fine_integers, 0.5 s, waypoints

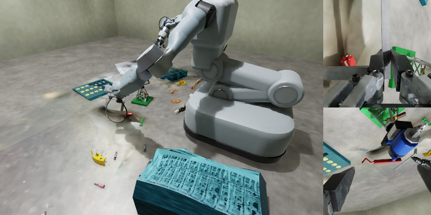R 518 -190 381, 15 66 -74, -87 44 22, 81. L 498 303 163, 55 -51 -66, 22 -68 70, 10. Camera -277 1069 770, 41 -73 -54, -87 -49 1
51844,-18969,38118,-12465,22201,7409,8066,49848,30279,16300,23083,5507,5975,985

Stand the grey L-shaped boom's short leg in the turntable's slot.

54806,-14180,36317,-13755,22413,8447,8134,51649,25343,18972,21070,6522,6181,0
